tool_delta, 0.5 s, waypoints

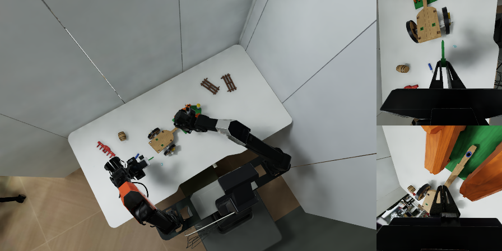R -63 1400 314, -51 85 13, 78 52 -35, 0. L -228 1322 101, 42 79 44, 54 17 -82, 10. Camera 1462, 0 98 22, 100 0 0

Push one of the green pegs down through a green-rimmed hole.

R501508513501499499500 L520488504493481538490
